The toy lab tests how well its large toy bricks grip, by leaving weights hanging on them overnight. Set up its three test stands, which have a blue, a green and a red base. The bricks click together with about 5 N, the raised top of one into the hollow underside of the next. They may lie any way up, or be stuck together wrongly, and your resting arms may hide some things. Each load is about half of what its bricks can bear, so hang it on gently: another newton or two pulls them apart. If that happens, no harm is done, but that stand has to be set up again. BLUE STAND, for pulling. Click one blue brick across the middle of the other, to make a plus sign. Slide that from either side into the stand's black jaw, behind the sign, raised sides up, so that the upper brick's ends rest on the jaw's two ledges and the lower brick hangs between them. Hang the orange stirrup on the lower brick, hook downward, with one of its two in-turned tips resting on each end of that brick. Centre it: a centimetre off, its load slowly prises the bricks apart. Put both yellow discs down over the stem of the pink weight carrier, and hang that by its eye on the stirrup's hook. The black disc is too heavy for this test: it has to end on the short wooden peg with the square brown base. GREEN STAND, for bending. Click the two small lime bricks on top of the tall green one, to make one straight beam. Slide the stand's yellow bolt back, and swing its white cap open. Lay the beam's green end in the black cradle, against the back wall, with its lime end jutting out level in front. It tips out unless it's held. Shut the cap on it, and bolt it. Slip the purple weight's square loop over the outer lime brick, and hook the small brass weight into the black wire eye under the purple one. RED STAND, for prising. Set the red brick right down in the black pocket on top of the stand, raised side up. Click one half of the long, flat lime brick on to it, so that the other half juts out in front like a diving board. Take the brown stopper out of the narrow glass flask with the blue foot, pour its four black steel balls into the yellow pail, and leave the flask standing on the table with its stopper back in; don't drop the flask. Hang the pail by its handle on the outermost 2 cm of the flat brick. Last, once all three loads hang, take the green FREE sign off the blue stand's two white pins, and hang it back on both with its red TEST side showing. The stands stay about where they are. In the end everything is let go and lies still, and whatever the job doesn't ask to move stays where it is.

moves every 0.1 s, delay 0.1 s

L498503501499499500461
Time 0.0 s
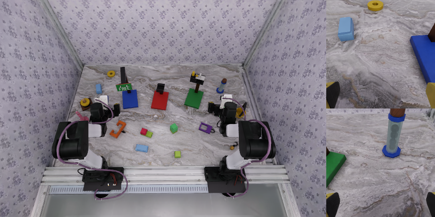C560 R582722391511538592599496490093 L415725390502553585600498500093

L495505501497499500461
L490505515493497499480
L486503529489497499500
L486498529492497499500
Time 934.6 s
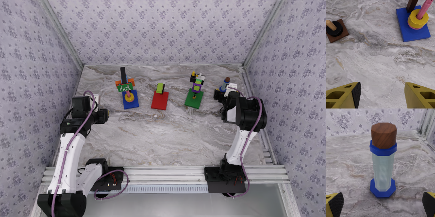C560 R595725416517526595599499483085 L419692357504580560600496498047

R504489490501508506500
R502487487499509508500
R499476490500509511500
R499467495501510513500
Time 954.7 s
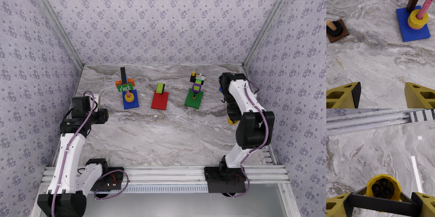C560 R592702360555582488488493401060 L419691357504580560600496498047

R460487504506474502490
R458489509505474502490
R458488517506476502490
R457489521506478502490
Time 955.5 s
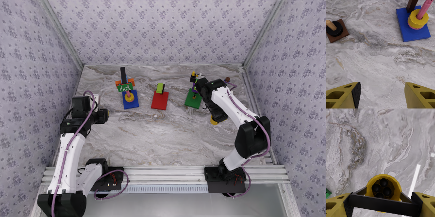C560 R569702363553584512533493406060 L419691357504580560600496498047

R458487516506483503490
R456487514506482503490
R458487513506483503490
R455487511506482504490
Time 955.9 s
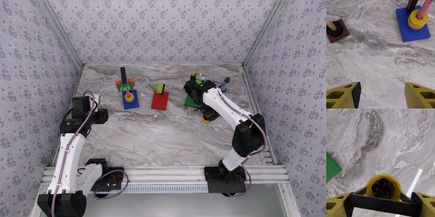C560 R556702365549584523553493415060 L419691357504580560600496498047

R453487509506482504490
R455487508506483504490
R452487506506482504490
R451487504506482504490
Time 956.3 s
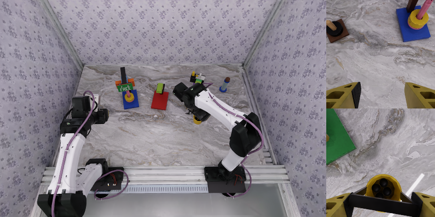C560 R545702364544585530565493425060 L419691357504580560600496498047

R453487503506483505490
R451487503506482505490
R449487503506482505490
R452487504505483505490
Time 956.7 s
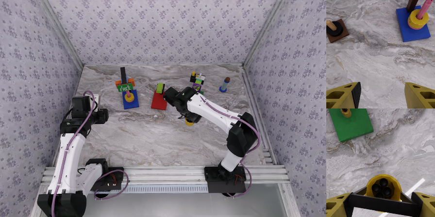C560 R534702362537585537578493438060 L419691357504580560600496498047

R449488506505482506490
R448489507505481506490
R450488508505482506490
R446490511505482506490
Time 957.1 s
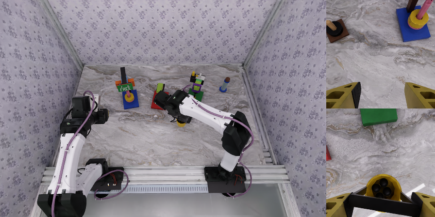C560 R522703362530585543588493453060 L419691357504580560600496498047

R445490515505481507490
R456489515506486507490
R461490521506487507490
R464489528506488507490
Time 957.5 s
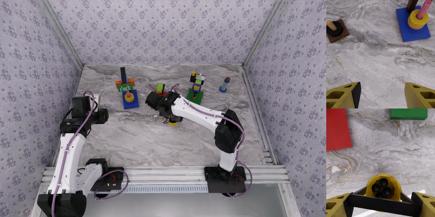C560 R511705364522586546595493468060 L419691357504580560600496498047

R458492535507486507490
R454494539507485507490
R462491533507488507490
R461490534508487507490
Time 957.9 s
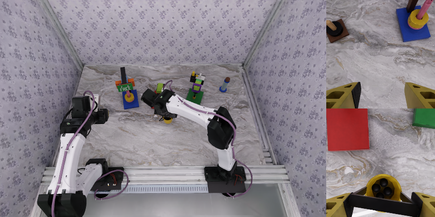C560 R502709372516586548598493481060 L419691357504580560600496498047

R462489534508487507490
R465487531508489507490
R469487532508491507490
R473486530508492507490
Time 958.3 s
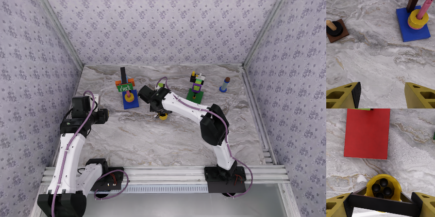C560 R497712378511586550599492492060 L419691357504580560600496498047

R473484531509493507490
R475483527508494508490
R480480524508496508490
R484477522508497508490
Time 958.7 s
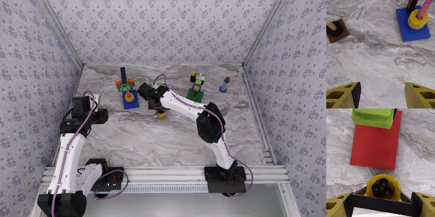C560 R495713382508585552600492497060 L419691357504580560600496498047

R486476522508498508490
R486476522508499508490
R486476521508499508490
R486477520508499508490
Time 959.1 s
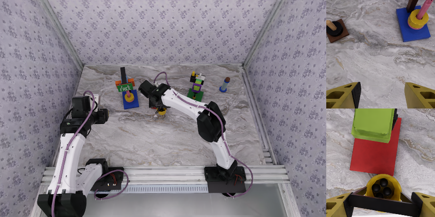C560 R496712386507585553600492498060 L419691357504580560600496498047

R486478518508499507490
R485479517508500508490
R484479515508500508490
R484479515508500508490
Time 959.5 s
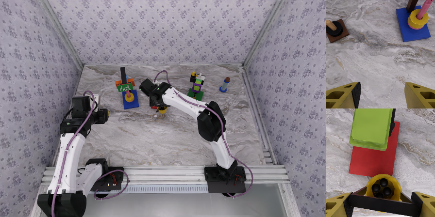C560 R496712387507584553600492498060 L419691357504580560600496498047

R484479514508500508490
R484479514508500508490
R484480514508500508490
R484479514507500508490
R484480514507500508490
R485480513507500507490
R485480513507500507490
R485480513507500507490
R485480513507500507490
R485480513507500507490
R485480513507500507490
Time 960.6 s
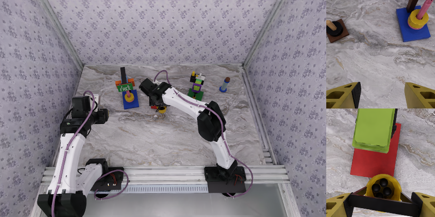C560 R495711387507584554600493499060 L419691357504580560600496498047

R488483511506500506490
R490486509505500505490
R490487509505500505490
R490487509505500505490
R490487509505500505490
R490487509505500505490
R490487509505500505490
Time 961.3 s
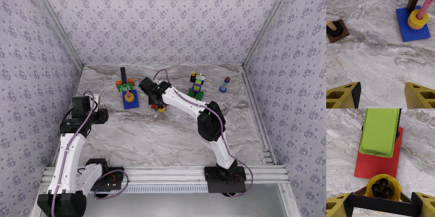C560 R494710388505583555600495499060 L419691357504580560600496498047

R491488508505500505490
R494492505504500504490
R497495503
R499497501
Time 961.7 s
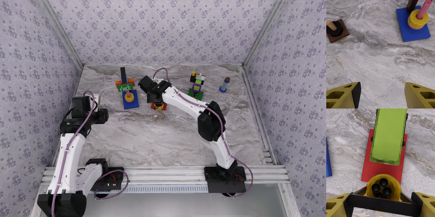C560 R492707390502582558600498499060 L419691357504580560600496498047

R500497500
R500497500
R501498500
R501497499
R501498499
R501498499
R501498499
R501498499
R501498499
R501498499
R501498499
R501498499
R501498499
R501498499
R501498499
R501498499
R501498499
R501498499
R501498499
R501498499
R501498499
R501498499
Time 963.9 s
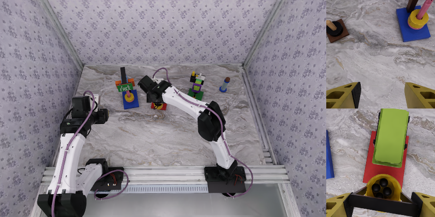C560 R492708391501581558600499499060 L419691357504580560600496498047

R501498499
R501498499
R501498499
R501498499
R501498499
R501497499
R501497499
R501497500
R500496500
R500496500
R501496500
R501496500
R500496500
R500496500
R501496500
R500496500
R501496500
R501496500
R500496500
R500496500
R501496500
R501496500
R501496500
R501496500
R501496500
R501496500
R501496500
R501496500
R500496500
R501496499
R501496500
R501496500
R500496500
R500496500
R500496500
R500496500
R500496500
R500496500
R500496500
R500496500
R500496500
R500497500
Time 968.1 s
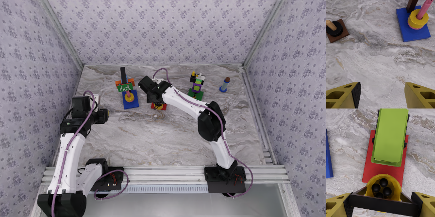C560 R492707390501581558600499499060 L419691357504580560600496498047

hold
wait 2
R500499505
R501499510500501500490
R500499509
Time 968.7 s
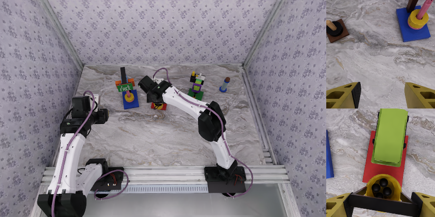C560 R492707391501581559600500499060 L419691357504580560600496498047

R501501512
R502507512499501499490
R502510512
R502513512498501498490
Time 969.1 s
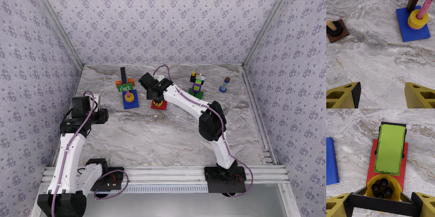C560 R492703393499579561600503498060 L419691357504580560600496498047

R501515512498501498490
R500518512497501497490
R500521511497500497490
R500522508496500496490
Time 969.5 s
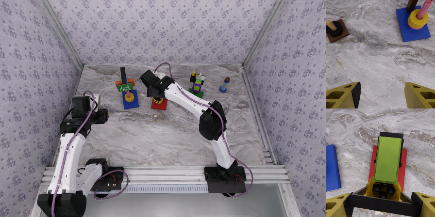C560 R492701397499578563600505496060 L419691357504580560600496498047

R501523505496500496490
R499522504496500496490
R500522504496500496490
R500522504496500496490
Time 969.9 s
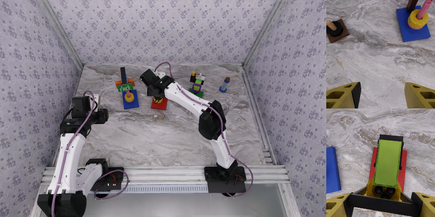C560 R492701397499578563600504496060 L419691357504580560600496498047

R500522503496500496490
R500522503496500496490
R500522503496500496490
R500522503496500496490
R500522503496500496490
R501520502496500496490
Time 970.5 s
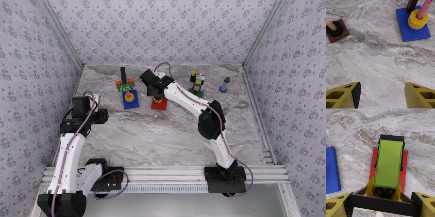C560 R492703398500579562600503496060 L419691357504580560600496498047

R502513501497500498490
R502504500
hold
hold
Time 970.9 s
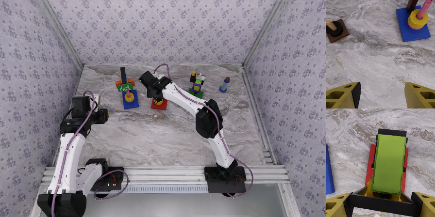C560 R492707398502580560600501496060 L419691357504580560600496498047

hold
hold
hold
hold
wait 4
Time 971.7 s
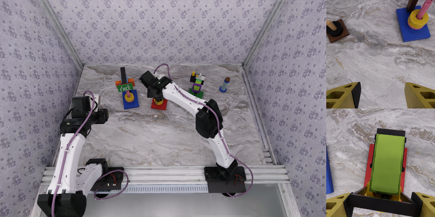C560 R492707398502580560600501495060 L419691357504580560600496498047

hold
hold
hold
hold
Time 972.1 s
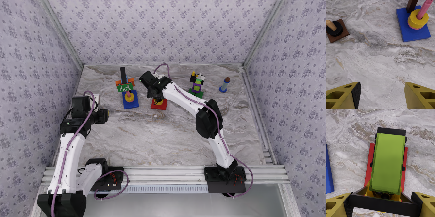C560 R492707398502580560600501496060 L419691357504580560600496498047

R500499504
R501499507
R502500510
R503505510
R502509508
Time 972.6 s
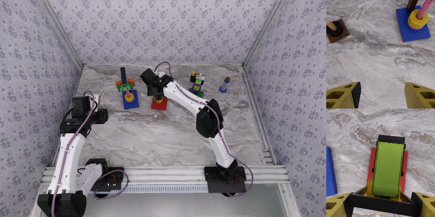C560 R492705400500580560600503496060 L419691357504580560600496498047

R502509509
R501509509
R500509508
R500509506
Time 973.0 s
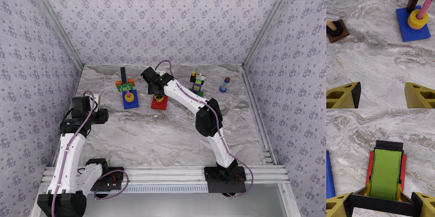C560 R493705402500580560600503496060 L419691357504580560600496498047

R500509503
R499509501
R499509500
R499509500
R499509501
R499509501
R499509501
R499509501
R499509501
R499508500
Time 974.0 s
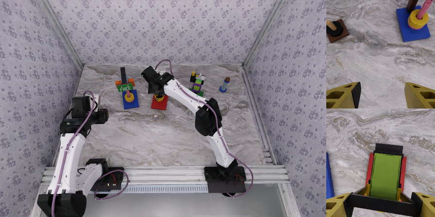C560 R493706403501580560600502496060 L419691357504580560600496498047

R499505500
hold
hold
hold
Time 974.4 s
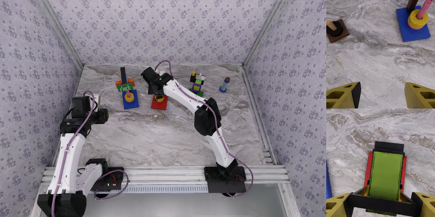C560 R493707403501580560600501496060 L419691357504580560600496498047

R499501500
R499502500
R499503501500500499490
R499504501
R499504500
R500502500
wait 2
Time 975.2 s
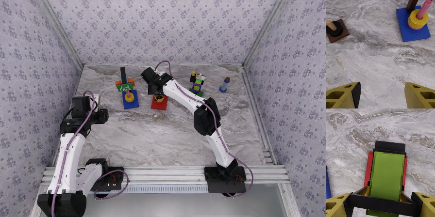C560 R493708403502581559600501496060 L419691357504580560600496498047

hold
hold
R500501500
R500502500
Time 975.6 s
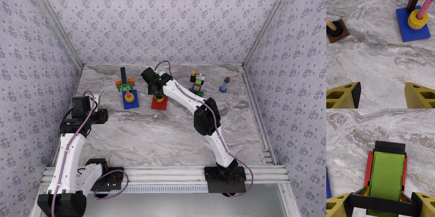C560 R493708403502581559600501496060 L419691357504580560600496498047

R500503500499500499490
R500504500
R500504500
R501502499
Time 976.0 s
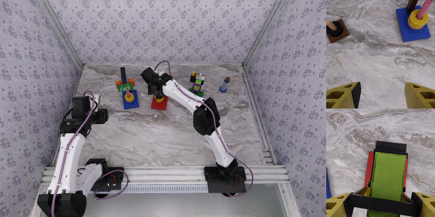C560 R493708404502581559600501496060 L419691357504580560600496498047

R501502499
R501502499
R501502499499500499534
R501502499499500500534
R501503499499500499521
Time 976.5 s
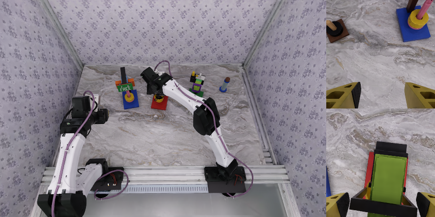C560 R493708404501580560600501496092 L419691357504580560600496498047

R502505498
R502504498
R502504498
R502505498
R502505498
R502505498
R502505498
R502505498
R502505498
R502504498
R502504498
R502504498
R502504498
R502504498
R502504498
R502504498
R502504498
R501503498
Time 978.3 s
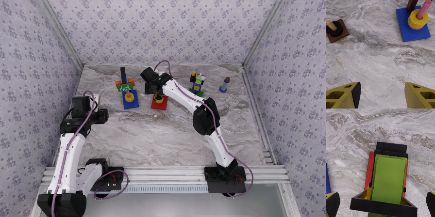C560 R493708404502581559600501496093 L419691357504580560600496498047

R501503499
R501503499
R501502499
hold
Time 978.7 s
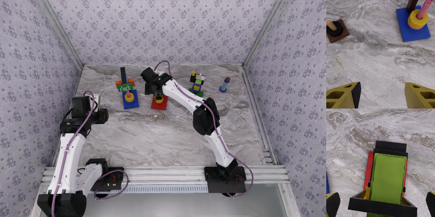C560 R493709404502581559600500496093 L419691357504580560600496498047

hold
R495488495502499502500
R490474491504497504500
R493465483503498503500
R496456476503498503500
R501445475505501503500
R506436478507504504500
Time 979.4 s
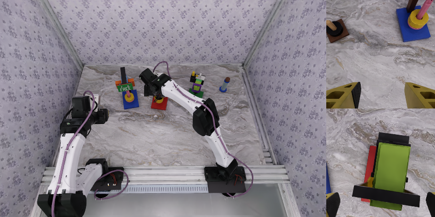C560 R492706399502582557600498499093 L419691357504580560600496498047

R507438482508506505477
R508446483507505504477
R510461480505504503488
R510470477504503502500
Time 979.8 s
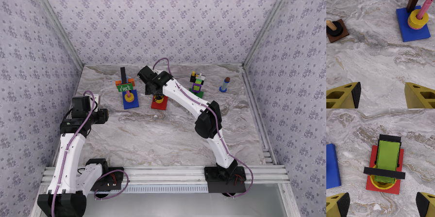C560 R492696395502580560600500497070 L419691357504580560600496498047

R508469476506503504500
R506466477508503507500
R506464474510503509500
R505462473511503510500
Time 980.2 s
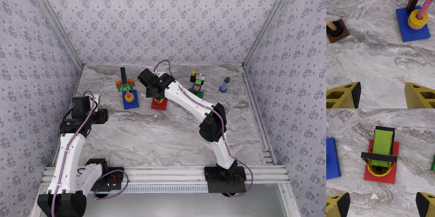C560 R495692387503580560600499497070 L419691357504580560600496498047

R498462475513503513500
R491464478515503515500
R482475482515504516500
R476482487515504516500
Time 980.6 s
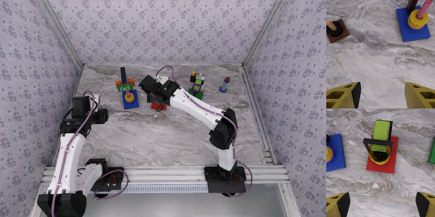C560 R494688377498575566600505498070 L419691357504580560600496498047

R472486492514504517500
R473485495513504517500
R476480497513504518500
R482477499511504516500
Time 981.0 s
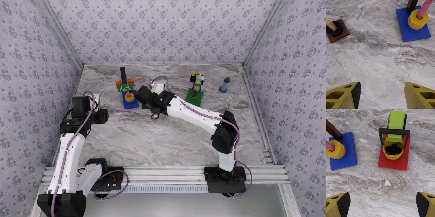C560 R487691374493571570599511498070 L419691357504580560600496498047

R485476499510504515500
R487474499509503515500
R488476498508503514500
R488477497508502513500
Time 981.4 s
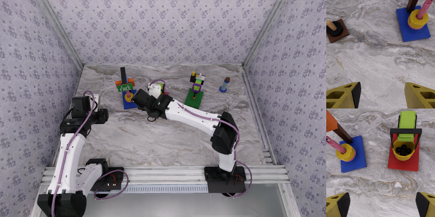C560 R482691373489568573598518498070 L419691357504580560600496498047

R488476497508502513500
R489476497507502513500
R490476497507502512500
R493476499507502511500
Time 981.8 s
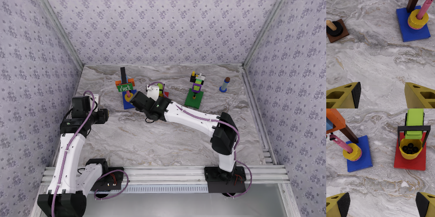C560 R479691372486566574598522499070 L419691357504580560600496498047

R495477499506502510500
R497478500506502509500
R498478500505502509500
R498479499505502509500
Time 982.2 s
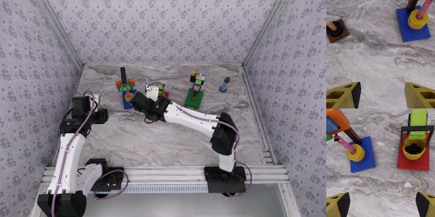C560 R479691372485565574597523499070 L419691357504580560600496498047

R498479499505502509500
R499479499505502509500
R499478499505502509500
R498478499505502509500
R498477499505502509500
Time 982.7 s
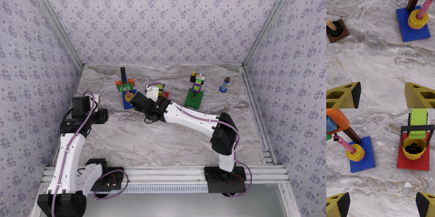C560 R479691372485565574597523499070 L419691357504580560600496498047

R498477499505502509500
R498477499505502509500
R498477499505502509500
R498477499505502509500
R499479500505501507500
R499486500504501505500
R499495501502501502500
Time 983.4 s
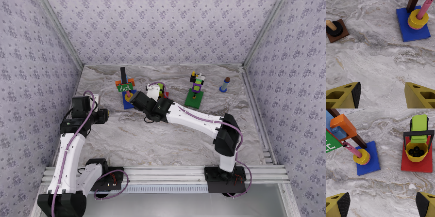C560 R478685372482561577595530499070 L419691357504580560600496498047

hold
R499503500
R499503500
R499503500
R499503500
R500503501
R500503500
R500503500
R501505500 L485498496499493500500
R501507500 L471497491499486500500
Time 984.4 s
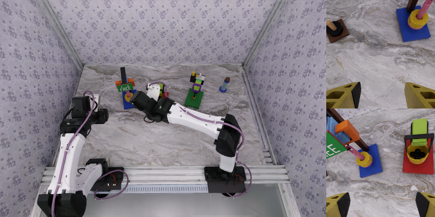C560 R478685372482560578595531499070 L419691357504580560600496499047

R501506500 L460495485498481499500
R500503500 L459493481498480499500
R499498501 L462491477498480499500
R498496501 L465490475498481499500
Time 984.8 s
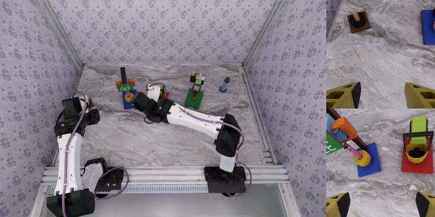C560 R478686372482560578595530498070 L405691352490581557597496522047

R499496501 L478492481498487500500
R499496501 L490494488499494500500
R498495501 L499496494
R497494501501500502500 L501496496
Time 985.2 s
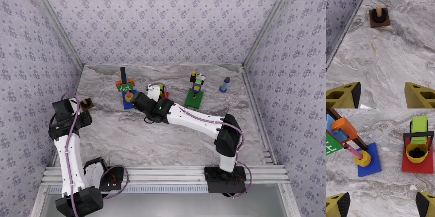C560 R478686372482560578595530498070 L399690348484582555594496533047

R489497500501501509500 L501495496
R482499498502503516500 L501495496
R476500495501504522500 L501496497
R474497494501505526500 L500496497
